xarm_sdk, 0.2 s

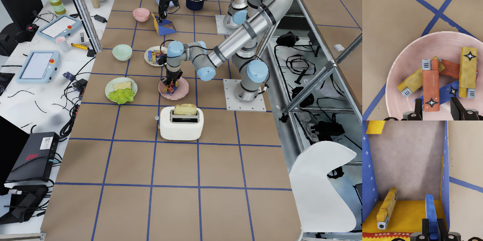R 583 -217 110, 24 9 -97, -35 94 0, 12. L 479 369 82, 6 -14 -99, -79 -61 3, 38. Camera 456 1138 999, -4 -49 -87, -100 -1 5
right.set_servo_cartesian([583.4, -217.0, 109.9, -180.0, 14.9, -159.4])
right.set_gripper_position(120)
left.set_servo_cartesian([479.4, 369.1, 81.9, 178.0, -8.4, -51.9])
left.set_gripper_position(366)

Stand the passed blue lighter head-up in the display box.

right.set_servo_cartesian([586.0, -215.7, 87.6, -180.0, 14.9, -159.4])
right.set_gripper_position(0)
left.set_servo_cartesian([486.4, 365.0, 59.0, 177.1, -11.0, -52.2])
